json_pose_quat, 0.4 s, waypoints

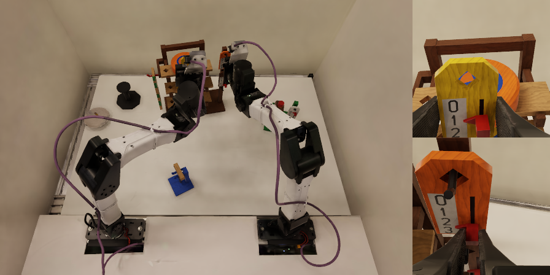R 560 -98 268, 97 20 -13, 20 -98 0, 8. L 449 48 378, 97 17 16, 18 -98 -6, 40. Camera -166 -8 964, 50 -1 -86, 0 -100 1
{"right": {"position": [0.560, -0.098, 0.268], "rotation": [0.067, -0.749, -0.074, -0.655], "gripper": 0.008}, "left": {"position": [0.449, 0.048, 0.378], "rotation": [0.089, -0.647, -0.034, -0.757], "gripper": 0.040}}

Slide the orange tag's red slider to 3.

{"right": {"position": [0.558, -0.099, 0.260], "rotation": [0.066, -0.757, -0.076, -0.646], "gripper": 0.000}, "left": {"position": [0.448, 0.048, 0.378], "gripper": 0.038}}
